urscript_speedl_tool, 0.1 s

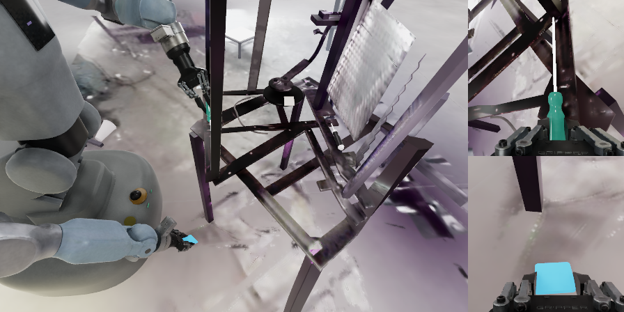R -186 984 416, 35 86 36, 70 1 -71, 45. L -75 439 582, 44 76 -48, -88 46 -7, 18. Camera 1026, 0 74 67, 100 0 0

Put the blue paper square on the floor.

speedl(in_tool([-0.008, -0.001, 0.016, -0.01, -0.01, 0.02]), a=5) # right
rq_move(171) # right
speedl(in_tool([0.005, -0.002, -0.002, 0.00, 0.00, 0.00]), a=5) # left
rq_move(255) # left
